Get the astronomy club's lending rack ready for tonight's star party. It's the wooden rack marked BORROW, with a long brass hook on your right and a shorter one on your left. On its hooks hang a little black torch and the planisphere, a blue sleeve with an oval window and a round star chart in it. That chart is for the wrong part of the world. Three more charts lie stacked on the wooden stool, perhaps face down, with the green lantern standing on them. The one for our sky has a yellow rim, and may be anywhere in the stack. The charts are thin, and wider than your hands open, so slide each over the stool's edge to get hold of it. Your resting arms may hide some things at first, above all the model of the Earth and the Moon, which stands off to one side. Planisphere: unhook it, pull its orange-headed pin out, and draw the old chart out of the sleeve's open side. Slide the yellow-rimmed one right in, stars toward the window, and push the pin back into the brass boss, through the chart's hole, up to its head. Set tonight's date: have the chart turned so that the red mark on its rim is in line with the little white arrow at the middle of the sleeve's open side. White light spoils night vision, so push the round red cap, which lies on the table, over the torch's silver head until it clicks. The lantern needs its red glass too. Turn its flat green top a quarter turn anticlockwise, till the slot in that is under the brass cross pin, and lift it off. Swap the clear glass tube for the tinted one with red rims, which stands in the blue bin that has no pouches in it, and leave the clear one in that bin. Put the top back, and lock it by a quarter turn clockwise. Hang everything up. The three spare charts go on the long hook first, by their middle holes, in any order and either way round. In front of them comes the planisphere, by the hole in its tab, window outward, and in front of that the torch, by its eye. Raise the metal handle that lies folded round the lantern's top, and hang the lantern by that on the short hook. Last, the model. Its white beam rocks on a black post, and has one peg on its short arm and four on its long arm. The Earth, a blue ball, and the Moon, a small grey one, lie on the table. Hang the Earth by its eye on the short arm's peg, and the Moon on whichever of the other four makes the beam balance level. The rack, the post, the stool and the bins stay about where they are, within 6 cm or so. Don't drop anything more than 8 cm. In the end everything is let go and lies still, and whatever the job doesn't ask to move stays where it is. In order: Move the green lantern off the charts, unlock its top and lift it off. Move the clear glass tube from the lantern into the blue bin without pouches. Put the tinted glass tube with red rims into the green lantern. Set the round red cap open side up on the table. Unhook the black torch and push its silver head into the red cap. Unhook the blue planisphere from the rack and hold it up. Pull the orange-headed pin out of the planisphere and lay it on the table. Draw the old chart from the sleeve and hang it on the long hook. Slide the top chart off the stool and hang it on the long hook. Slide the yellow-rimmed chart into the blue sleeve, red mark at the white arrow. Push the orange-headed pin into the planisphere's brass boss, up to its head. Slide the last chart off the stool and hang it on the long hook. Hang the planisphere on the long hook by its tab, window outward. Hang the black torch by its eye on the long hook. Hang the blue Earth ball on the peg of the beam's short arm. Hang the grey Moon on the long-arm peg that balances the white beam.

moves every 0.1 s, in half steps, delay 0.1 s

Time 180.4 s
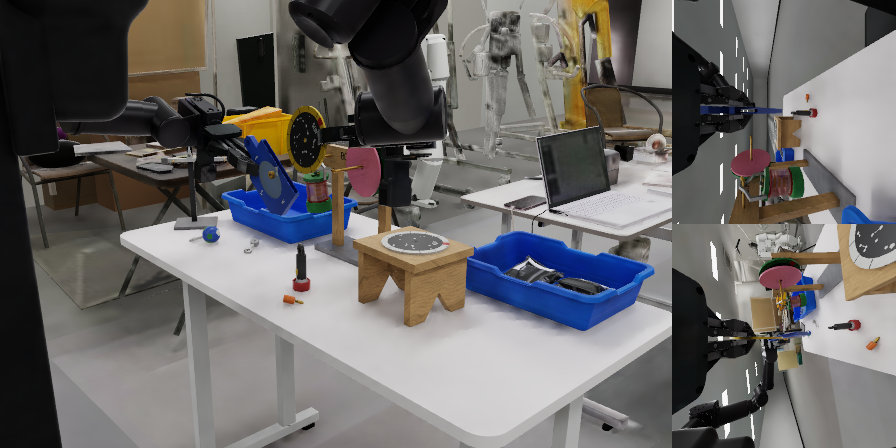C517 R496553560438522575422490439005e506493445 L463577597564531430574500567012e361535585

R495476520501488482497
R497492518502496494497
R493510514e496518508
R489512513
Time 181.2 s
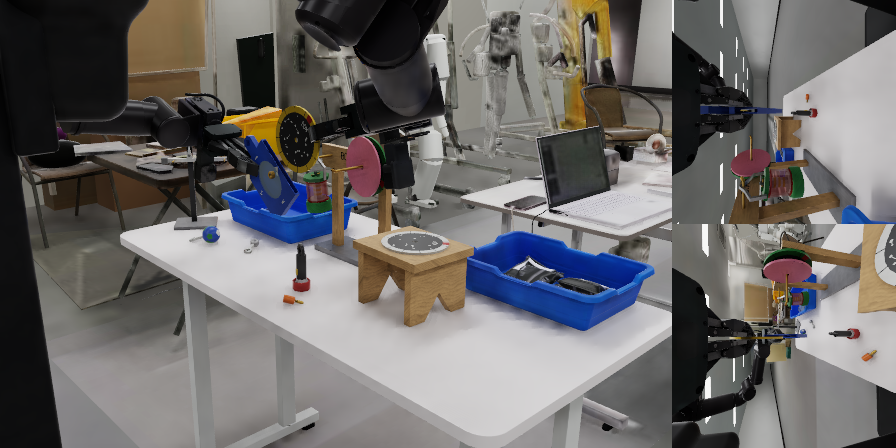C517 R492553565435530570426499432005e507495448 L463577597564531430574500567012e361535585

R494508508500500498497
R496506504
hold
hold
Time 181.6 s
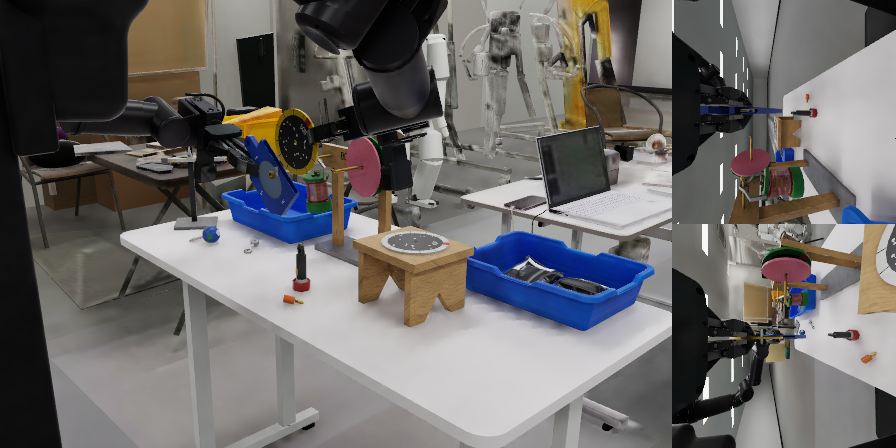C517 R491555566435530570426500432005e507495449 L463577597564531430574500567012e361535585

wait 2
R496502506
R494504510
R494508510
R494508510
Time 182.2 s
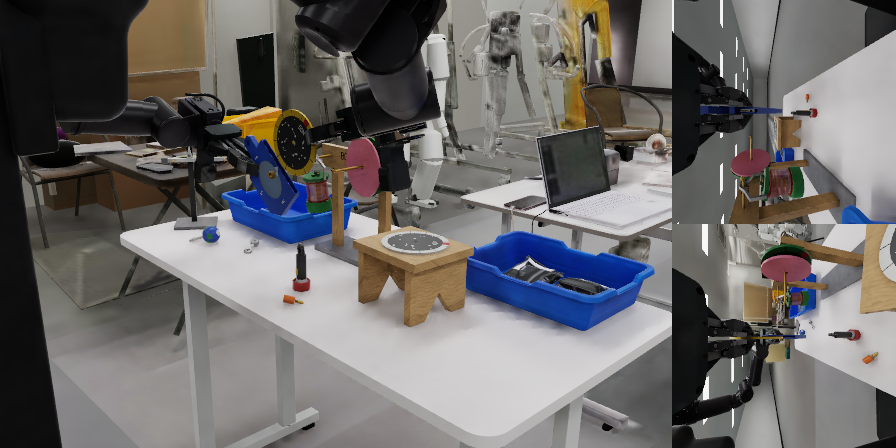C517 R490555567435530570426500432005e507496449 L463577597564531430574500567012e361535585

R494510510
R494510508
R496508504
R496508504
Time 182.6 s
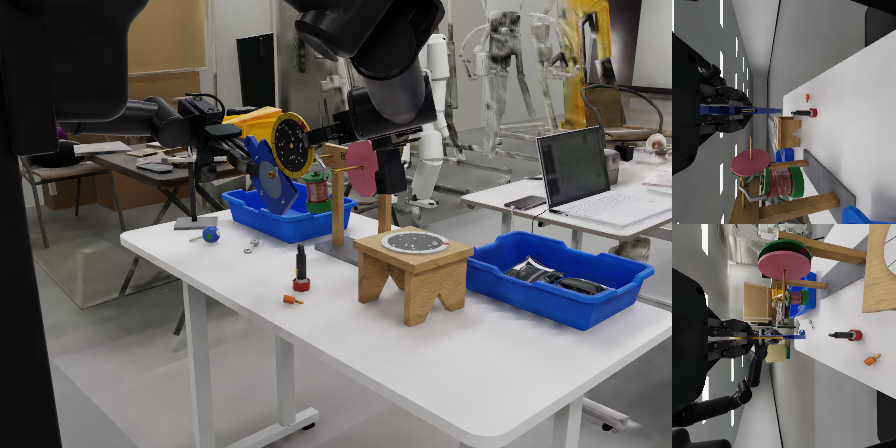C517 R489557569435530570426500432005e506498451 L463577597564531430574500567012e361535585

R496512506
R496510504
R498504502
hold
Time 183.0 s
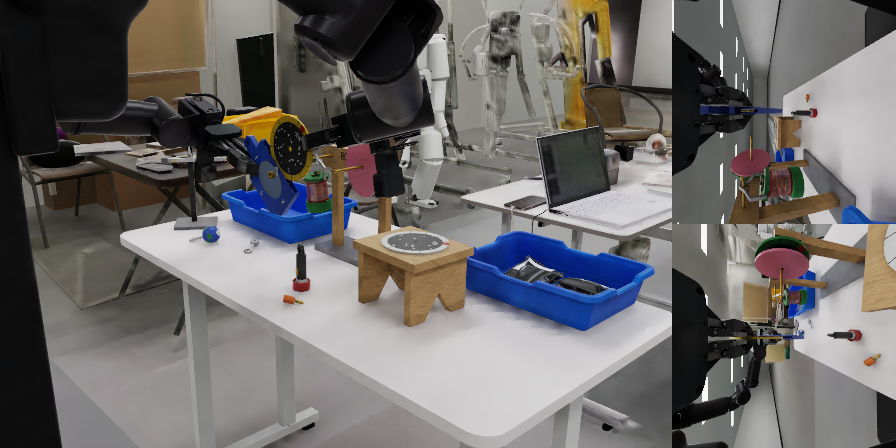C517 R488558569435530570426500432005e506499452 L463577597564531430574500567012e361535585

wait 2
R487520513
R475540527
R477530521
R481526519
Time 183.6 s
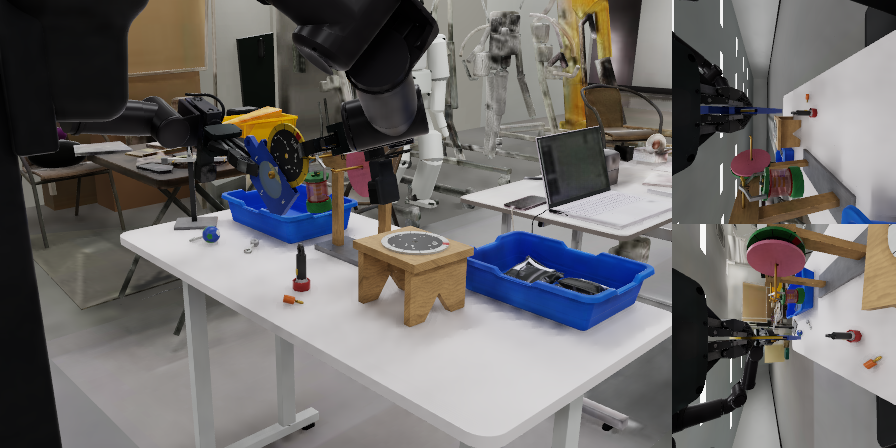C517 R486563572436530570426500433005e505502455 L463577597564531430574500567012e361535585

R483530519
R479530521
R485520513
R487516511
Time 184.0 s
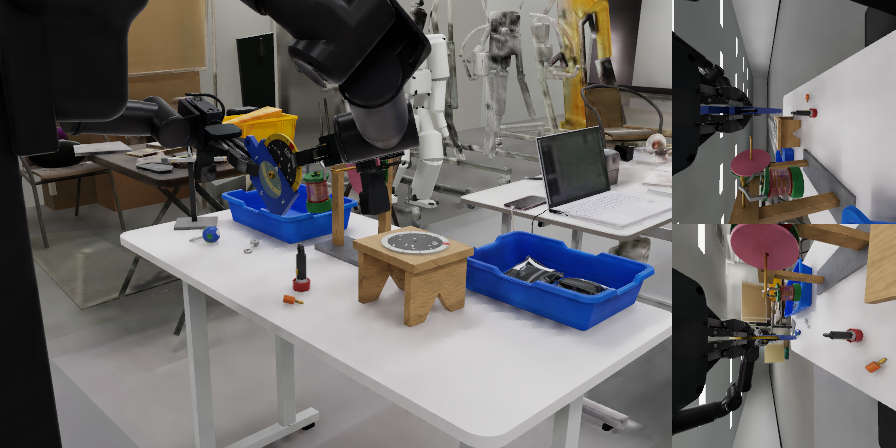C517 R482568576436530570426500432005e504506459 L463577597564531430574500567012e361535585

R489516511
R490514509
R492512508
R492510508502500502497
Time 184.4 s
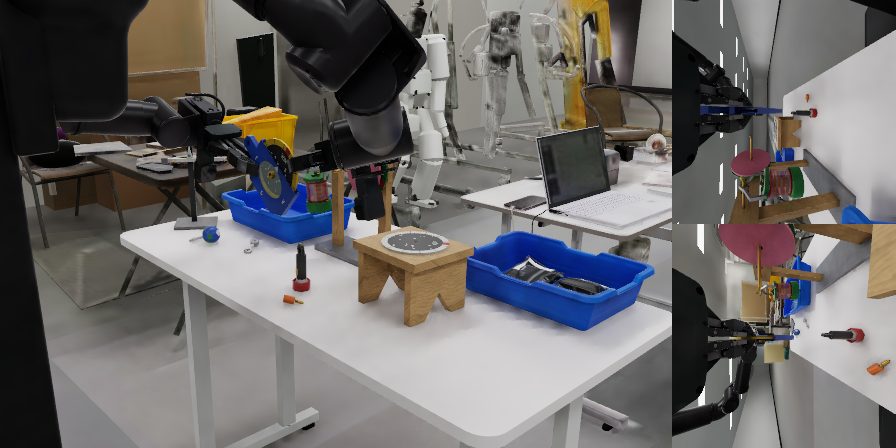C517 R481571578436530570426500432005e503508461 L463577597564531430574500567012e361535585

R494506506
R494508506
R494508506
R494506504
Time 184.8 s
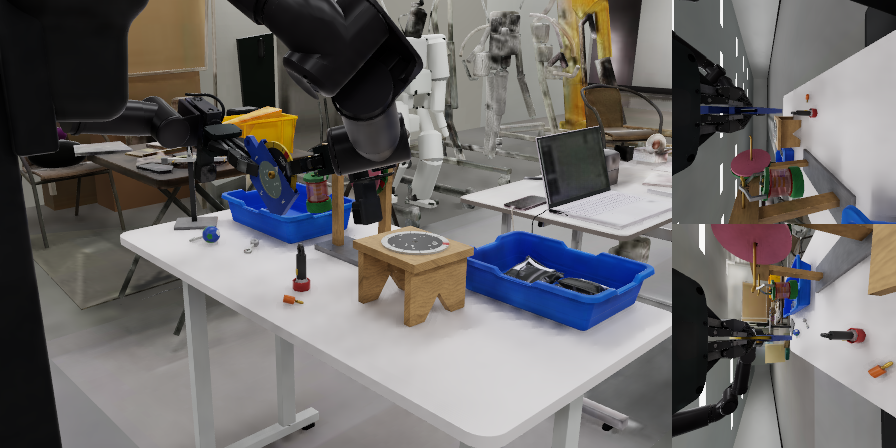C517 R480573579436529571426500433005e502510462 L463577597564531430574500567012e361535585

R496502502
hold
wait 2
R498500500500500500514
R498500500500500500513
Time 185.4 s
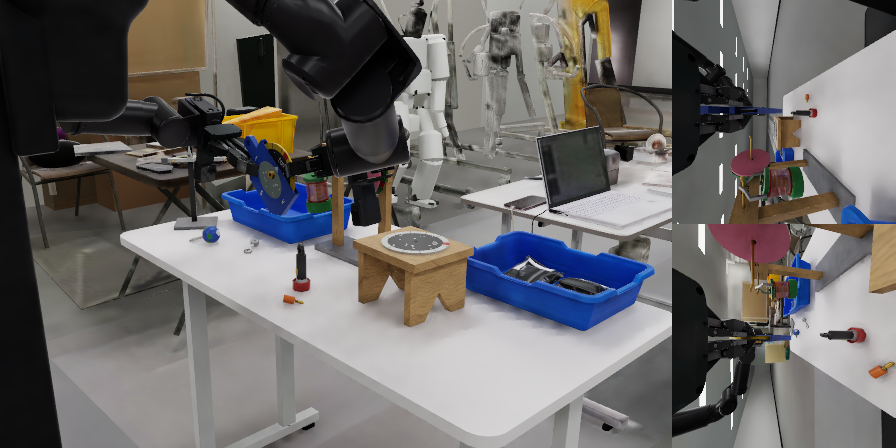C517 R479574580435529571426500433005e502511463 L463577597564531430574501567012e361535585

R498500500500500500511
hold
hold
hold
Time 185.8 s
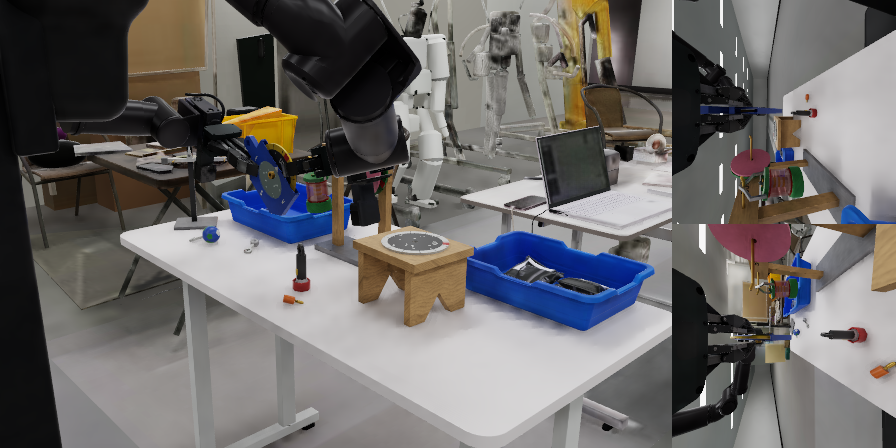C517 R479573580435529571426500433016e502510462 L463577597564531430574501567012e361535585

hold
R517494481
R534486464
R534502456492508502500
R524518457488516505500
R506540458482524509522
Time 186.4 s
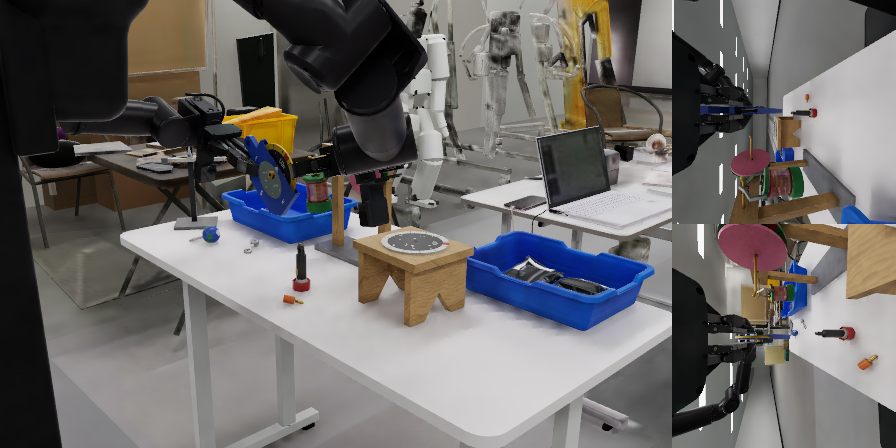C517 R484573574438530572424497435016e503507458 L463577597564531430574501567012e361535585

R496554458476528509522
R488554459473528511516
R490550463475528511506
R489544471477526511500
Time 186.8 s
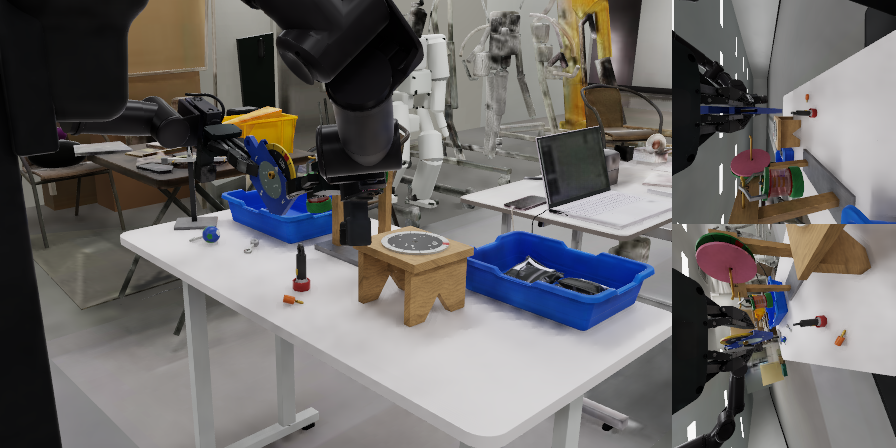C517 R484583567451539578413483454037e501504450 L463577597564531430574501567012e361535585

R489540475475526511500
R493532484475528511500
R493528486477528511500
R493526490478528509500
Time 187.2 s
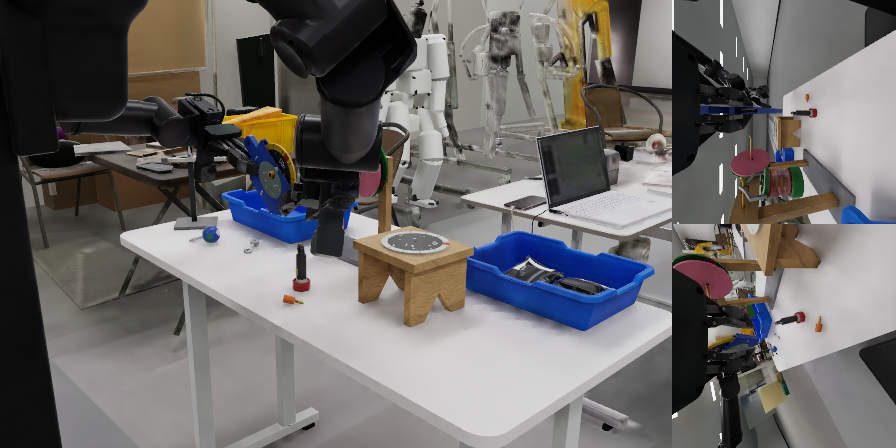C517 R483591563464550579407470477038e500503446 L463577597564531430574501567012e361535585

R492524494478528509500
R494518498477526511500
R496518498477526511500
R496516502480528509500
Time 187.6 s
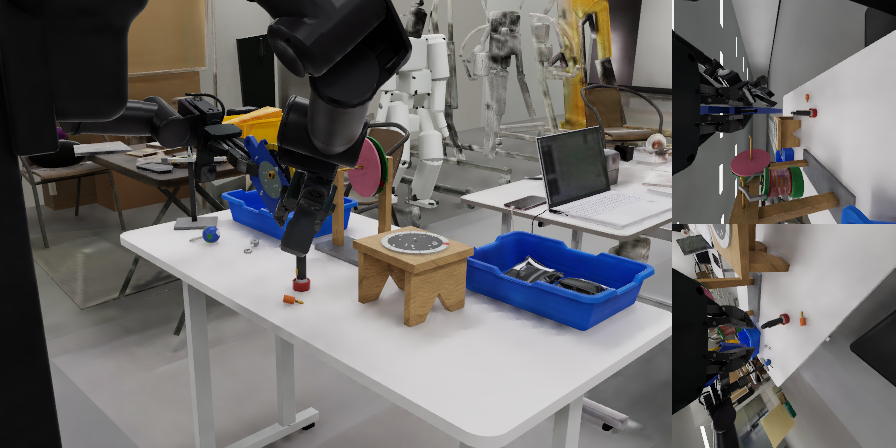C517 R483597560477561575408461503038e500503445 L463577597564531430574501567012e361535585

R494516504480528509500
R492518502477528511500
R496518504477528511500
R496518504480526509500
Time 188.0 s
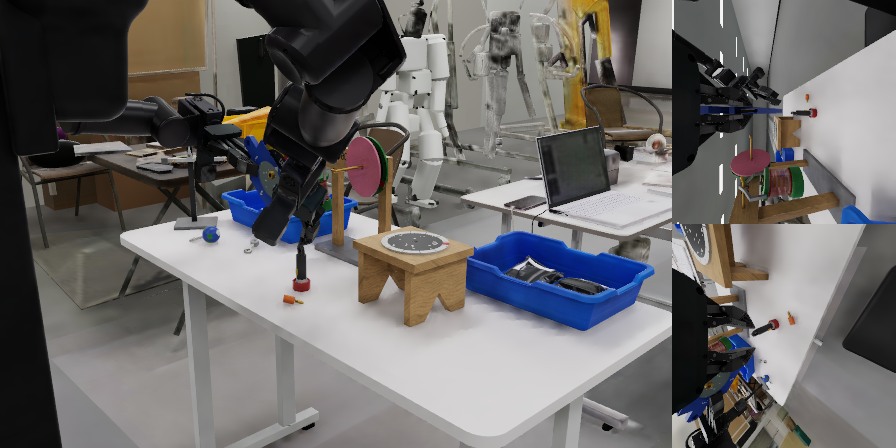C517 R482602559488573568414458530038e499505447 L463577597564531430574501567012e361535585

R494518504480526509500
R494520502479528511500
R496520502480528509500
R498520502478528509500
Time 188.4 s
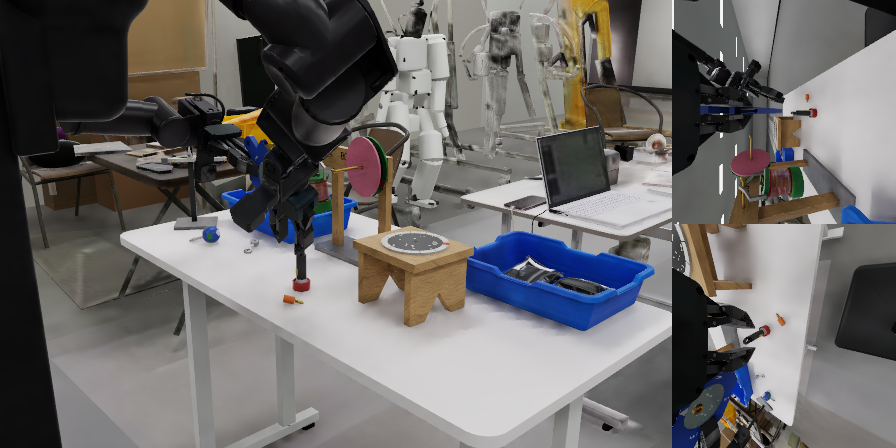C517 R481606559495582556425459553038e497510450 L463577597564531430574501567012e361535585

R496518504477530511500
R498518506480530509500e475536525
R498520504480530509500e473536527
R494522502479530511500
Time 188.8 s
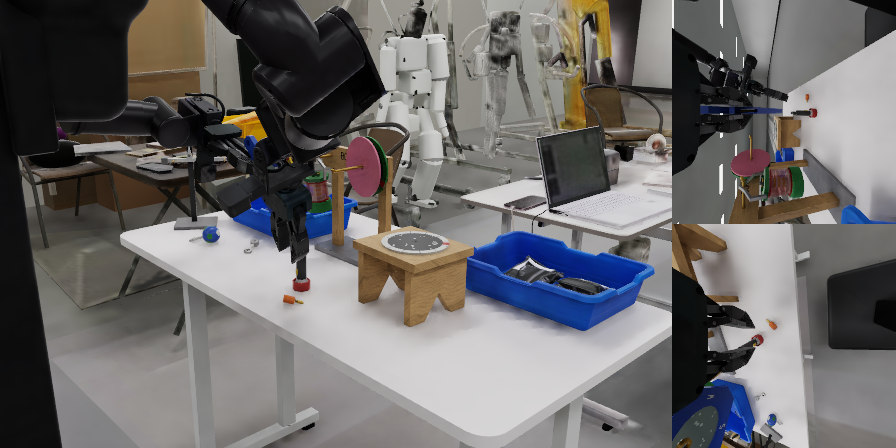C517 R480611558500591542441466574038e494516455 L463577597564531430574501567012e361535585

R496522504479530511500
R496522504477530511500
R496520504477528511500
R498520504480528509500
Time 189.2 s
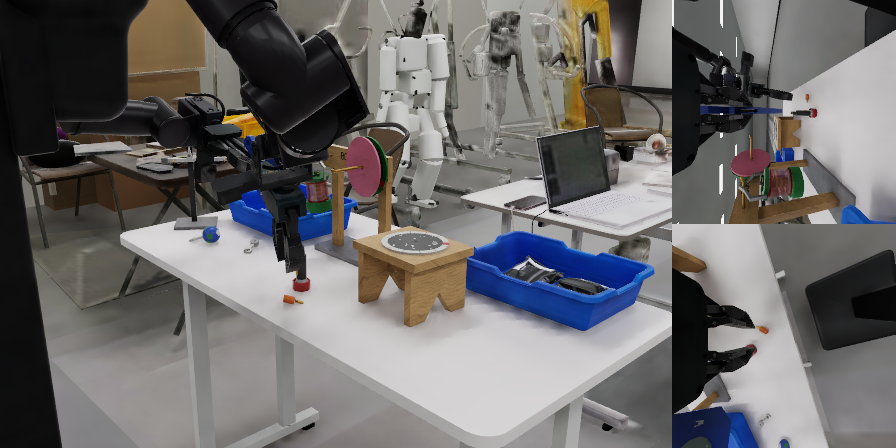C517 R479616556500597525461477589038e489522462 L463577597564531430574501567012e361535585

R502518506480530509500
R500510506488518505500
R500508508492514504500
R502510502488518505500
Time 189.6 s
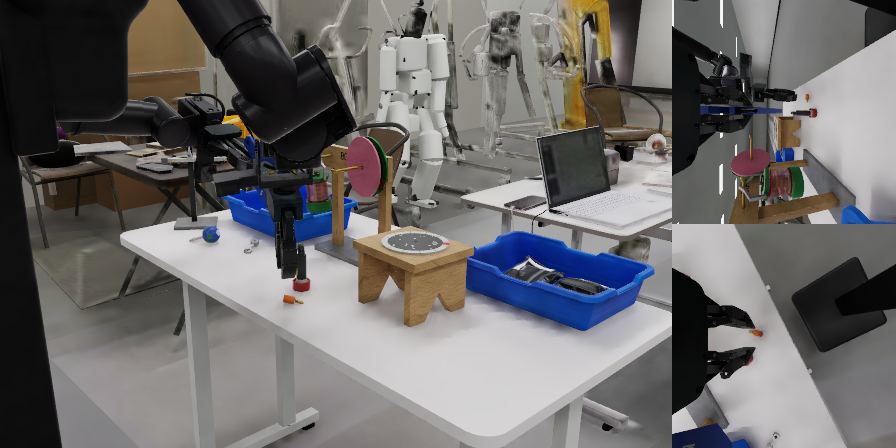C517 R478619556498599513476487596038e485526468 L463577597564531430574501567012e361535585

R500512504486520507500
R502506506492512504500
R502506506494512504500
R502510502490518505500
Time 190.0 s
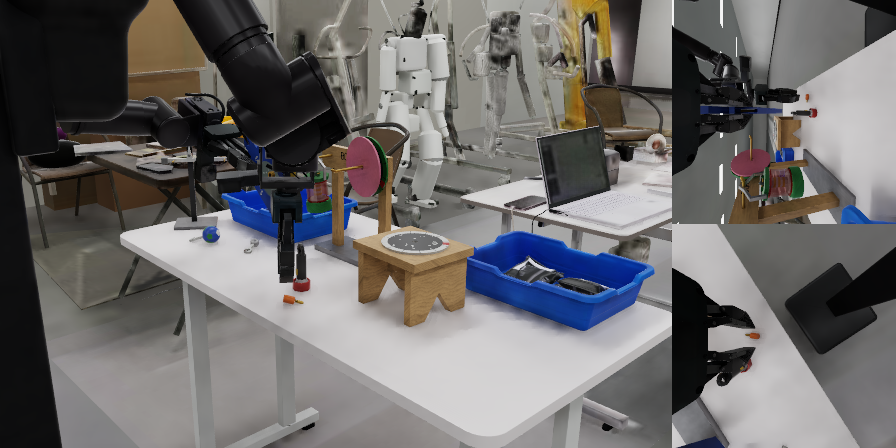C517 R478622556496600505487495599038e483528472 L463577597564531430574501567012e361535585

R502510504490516505500
R502502508494508502500
R504498506
R504498506
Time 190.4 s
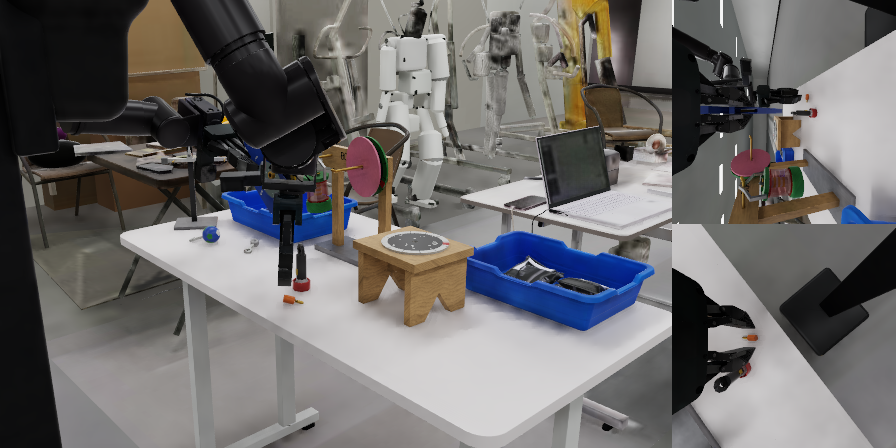C517 R477623555493600499495501600038e482529476 L463577597564531430574501567012e361535585

R504498502
R504498502
R504498502
R504498502
R504500502
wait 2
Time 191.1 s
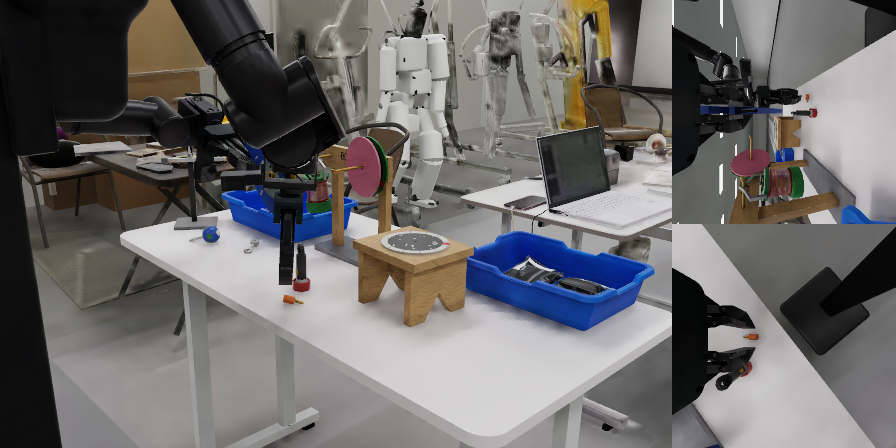C517 R478623556494600499495501600038e482529476 L463577597564531430574501567012e361535585

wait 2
R498516500
R496528500
R494532496
R494518498
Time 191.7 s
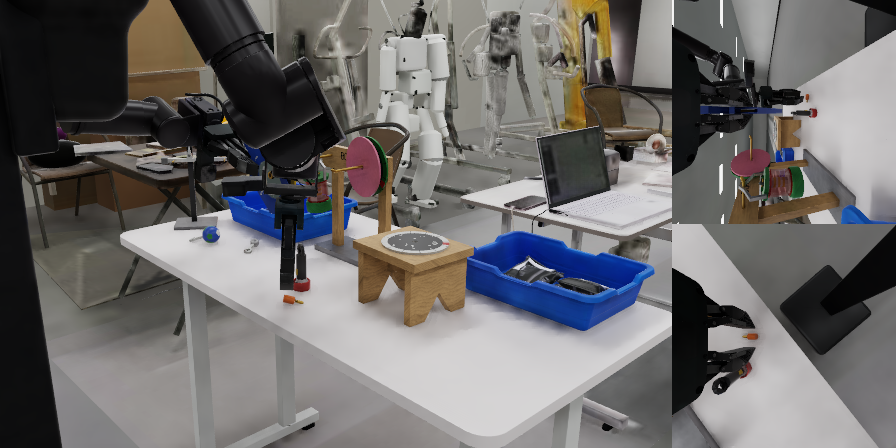C517 R478626556494600500496500600038e481529477 L463577597564531430574501567012e361535585

R496514498
R496516498
R494518496
R494516498
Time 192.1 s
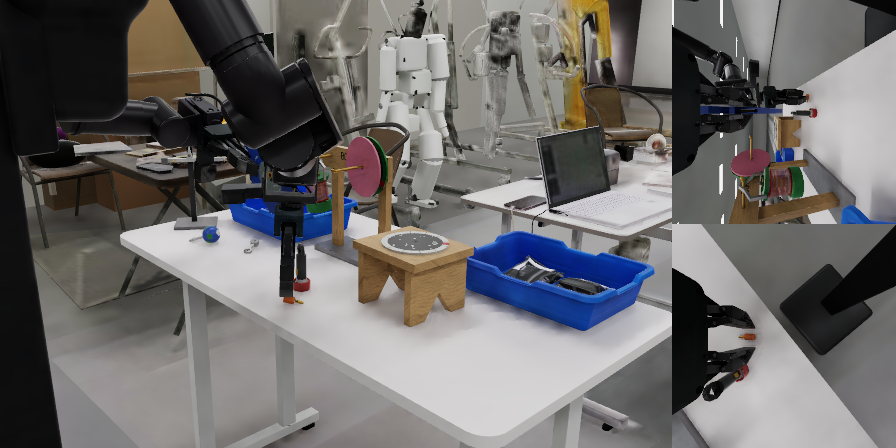C517 R478630556494600499496500600038e480530478 L463577597564531430574501567012e361535585

R496514498
R496514498
R496514498
R496510500502498500462
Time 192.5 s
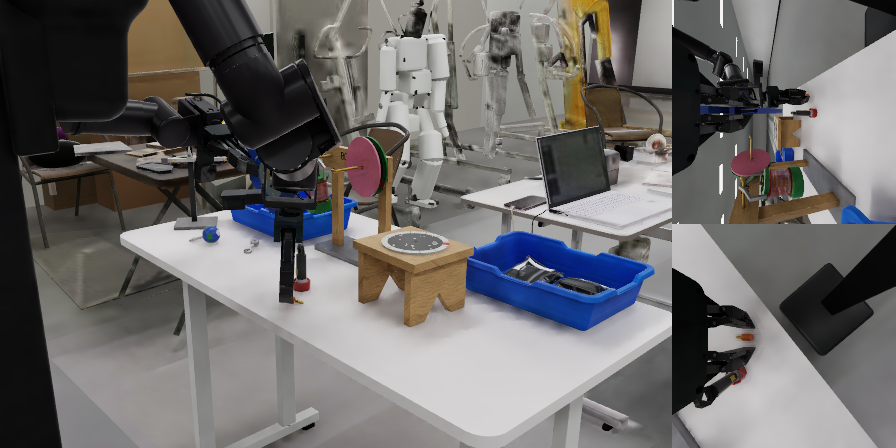C517 R478632556494600499496500600038e480530479 L463577597564531430574501567012e361535585

R496504500502498500462
R496502496500500500473
R498502494498500500487
R498502496498500500487
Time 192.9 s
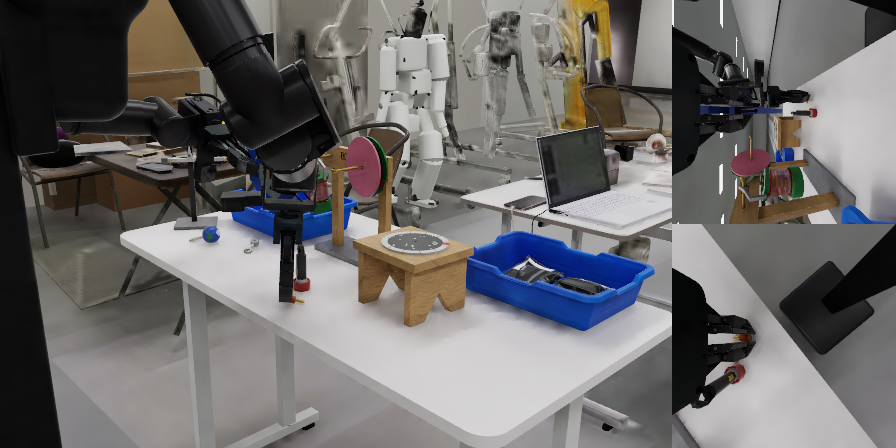C517 R477633556494600501496499600014e480530479 L463577597564531430574501567012e361535585

R498502496498498500487
R498502496
R498502496
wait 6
R498470498
R498440498
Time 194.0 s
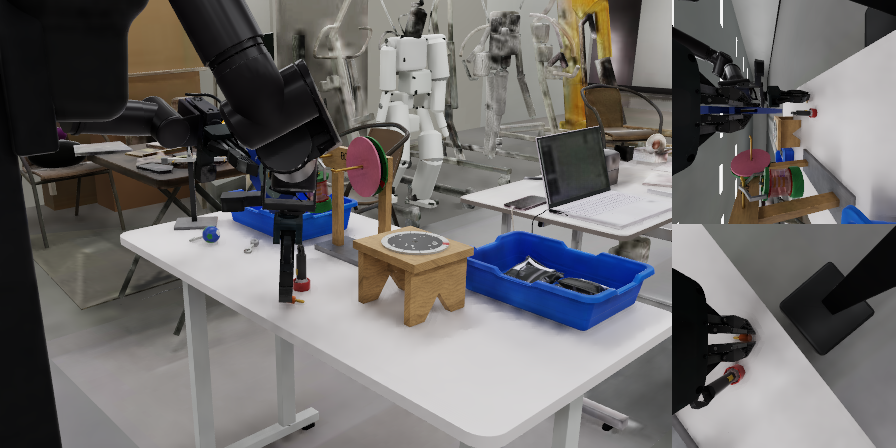C517 R477632555494600499495500600014e480530478 L463577597564531430574501567012e361535585

R491420514514494503490
R485418519522488501490
R477426519528482501490
R471432525532478502490
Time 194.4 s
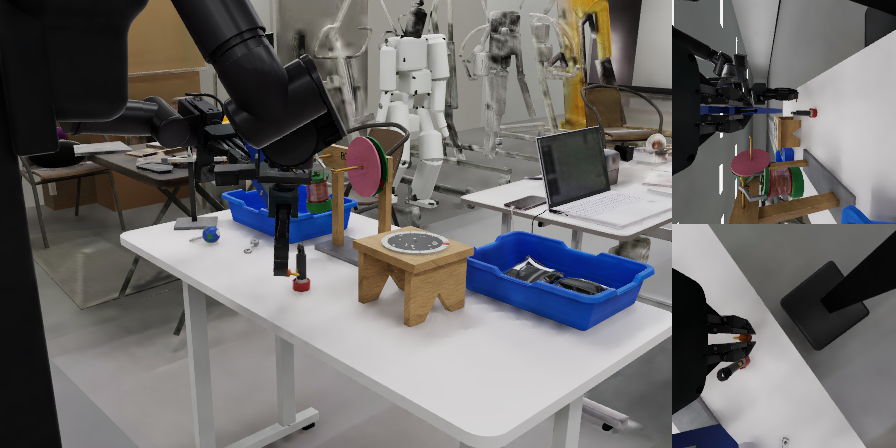C517 R474618558493599509489491599014e483528471 L463577597564531430574501567012e361535585

R473436523532478502490
R473434523530478502490
R475434523530478502490
R473434525532478502490
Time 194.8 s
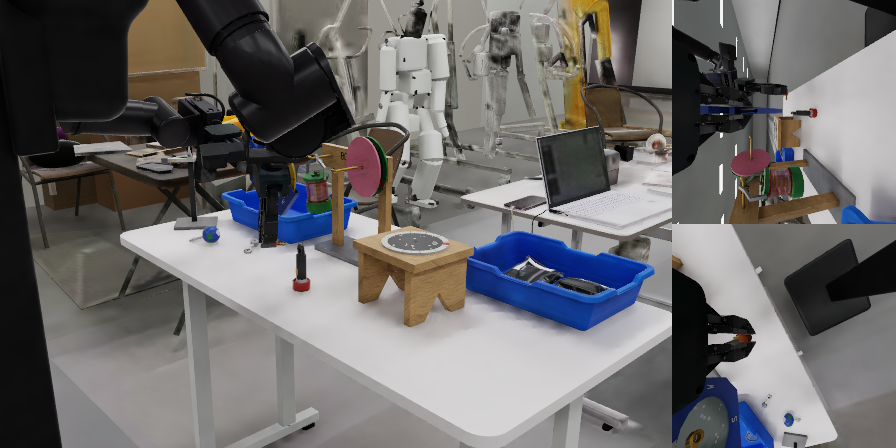C517 R468605563488595529473469591015e486524462 L463577597564531430574501567012e361535585

R473436523532480500490
R473436523532480500490
R471436523532478502490
R475434523532478502490
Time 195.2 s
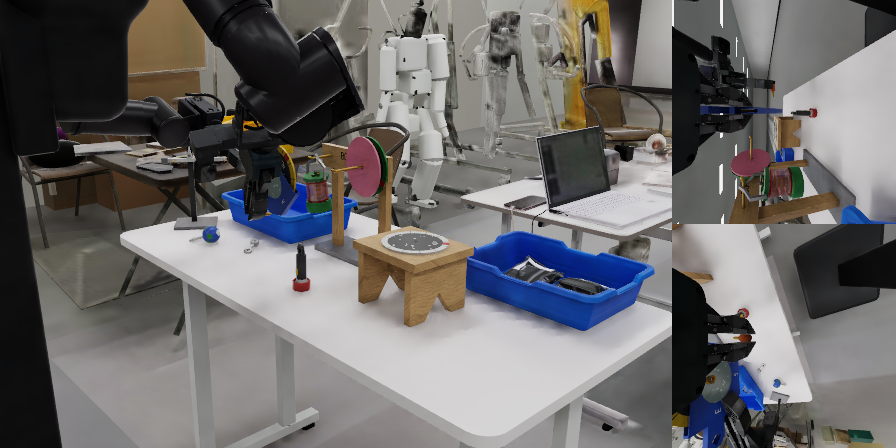C517 R461592568481586548461449576015e489520456 L463577597564531430574501567012e361535585

R477434525530478502490
R479436527530478500490
R499458526520488499490
R513482519508496498490
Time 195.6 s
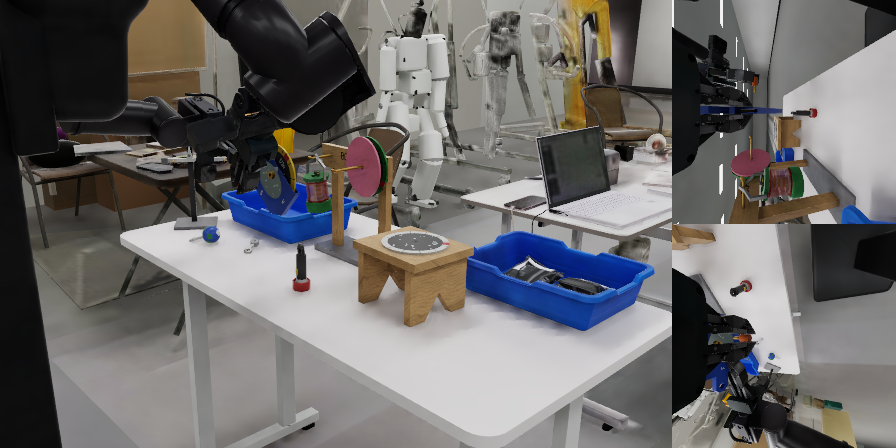C517 R456580573472574561452434558015e492517454 L463577597564531430574501567012e361535585

R517490517
R513490517
R513490517
R513492517502498500490
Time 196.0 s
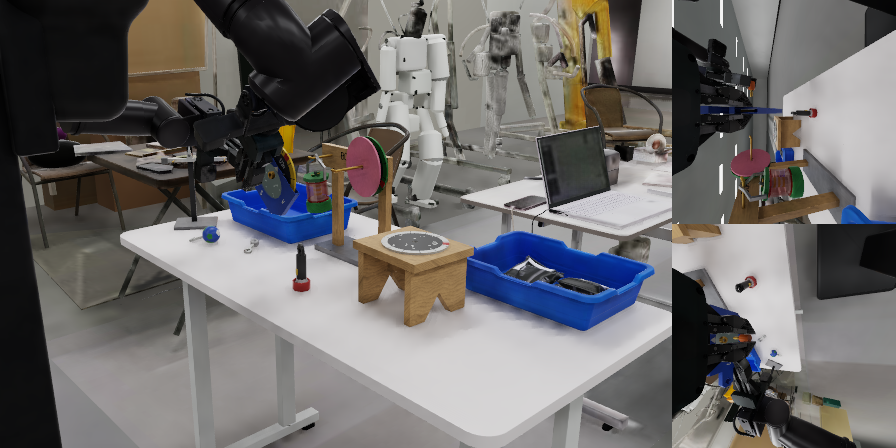C517 R458579575472573562451434556015e493516455 L463577597564531430574500567012e361535585

R513492517
R511492515
R506492508
R502494506
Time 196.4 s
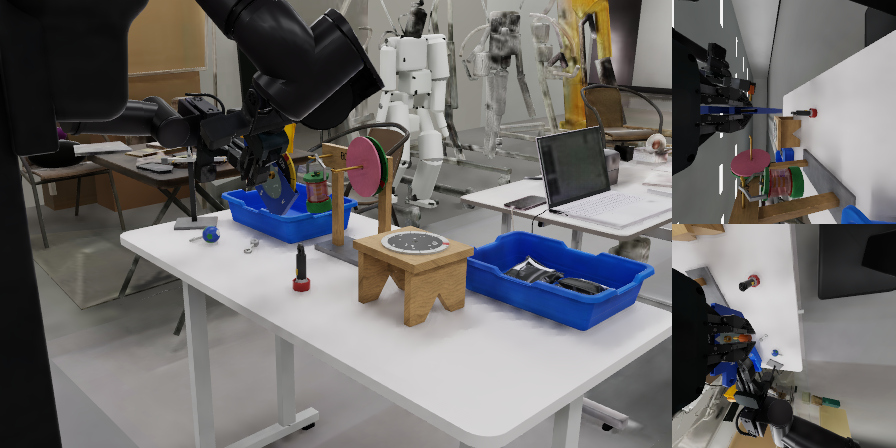C517 R460579577471573562450434556015e494516457 L463577597564531430574501567012e361535585

R502494504
R502494504
R502494504
R500496502
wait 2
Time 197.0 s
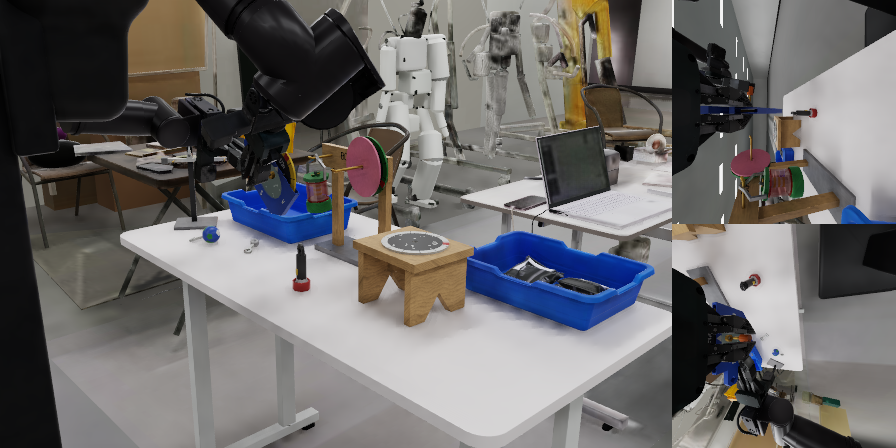C517 R460578578471573562450433555015e494516457 L463577597564531430574500567012e361535585

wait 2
R506500504
R510502506
R512502509
R510500508
R510500508
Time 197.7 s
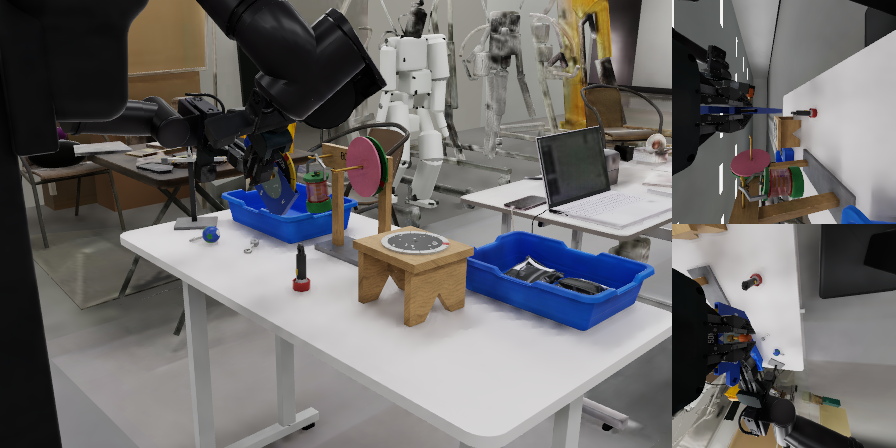C517 R462578579471573562450433555015e494516458 L463577597564531430574501567012e361535585

R510500508
R511500511
R511500511
R511500511
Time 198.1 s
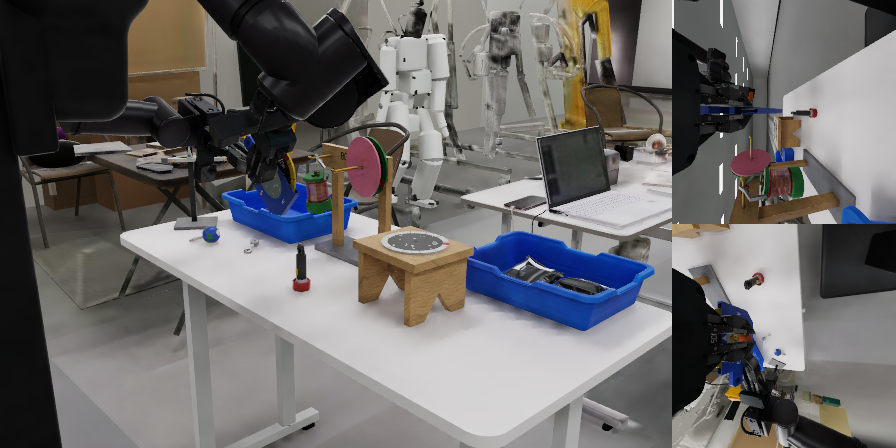C517 R463578580471573562450433555015e495517460 L463577597564531430574500567012e361535585

R511500511
R511500511
R513500511
R511500511
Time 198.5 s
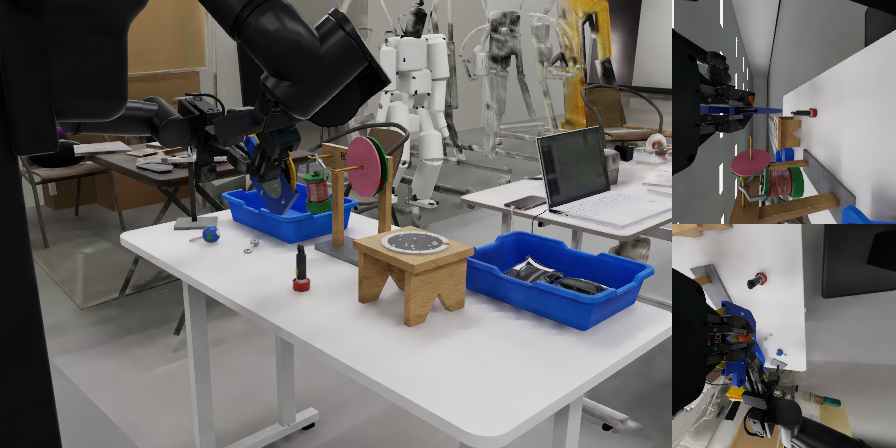C517 R465578582471573562450433555015e496517461 L463577597564531430574500567012e361535585

R508500506
R506500504
R506500502
R506500502
R506500502
R506500502
R506500502
R506500502
R506500502502500498527
R506500502502500498527
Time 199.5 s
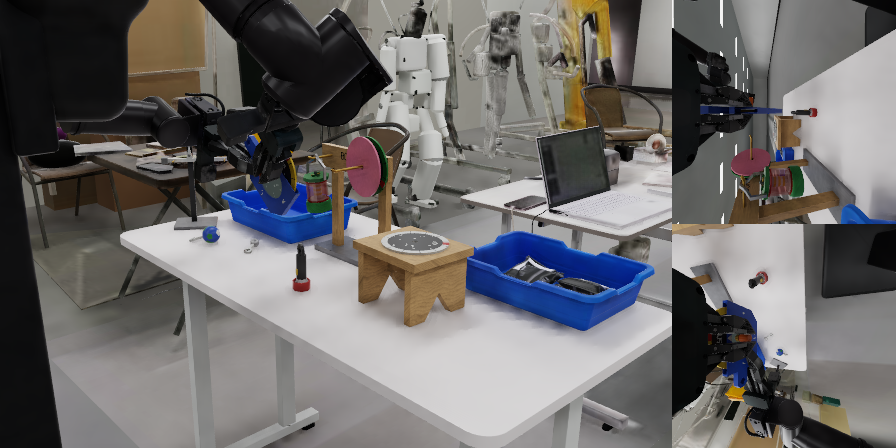C517 R466578583470573562450433555016e496517462 L463577597564531430574500567012e361535585

R504500500500500500523
R498502498500500500508
hold
R496500498
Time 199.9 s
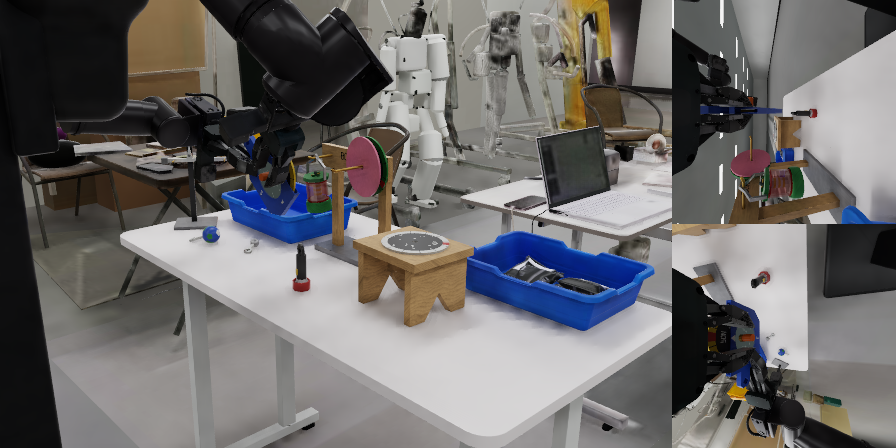C517 R467578584471572563450433555040e496516462 L463577597564531429574501567012e361535585

hold
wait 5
R499484478
R500468456
R516478451496488494500
